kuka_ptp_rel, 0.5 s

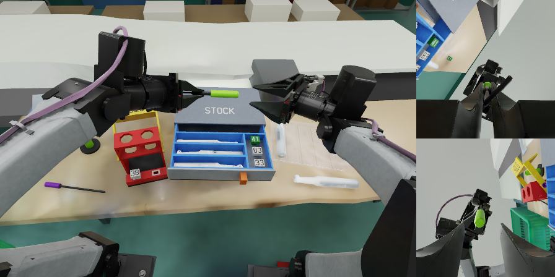R joints -7 80 53 15 -64 88, 351 -103 295, 53 84 -9, -17 0 -99, 42. L joints -18 68 65 -26 16 -101, 332 42 304, 72 -51 -47, 56 2 83, 9. Camera -69 -6 628, 64 3 -77, 7 -100 2

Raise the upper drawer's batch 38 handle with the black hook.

R: PTP_REL {A1 2.43, A2 -0.89, A3 -0.87, A4 1.16, A5 2.67, A6 1.56}
R: GRIP(42.9)
L: PTP_REL {A1 -0.04, A2 0.00, A3 0.06, A4 0.11, A5 0.28, A6 -0.12}
L: GRIP(0.0)
